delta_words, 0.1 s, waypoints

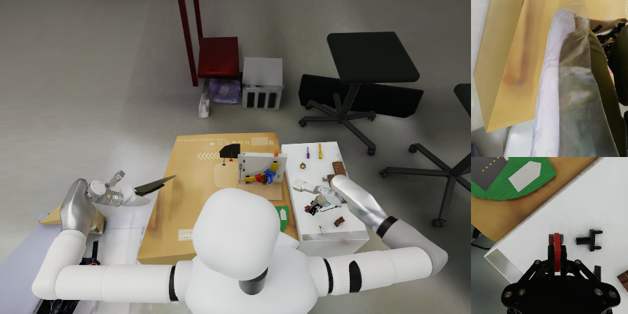R 311 1181 529, -18 97 16, 55 -3 83, 6. L -406 1137 527, 47 86 21, 83 -51 23, 70. Camera 1250, -1 83 56, 100 1 0

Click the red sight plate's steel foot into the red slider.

R left 44 up 13 away 4 tipaway 5 cw 10 tipleft 9 close 6 L left 1 tipaway 0
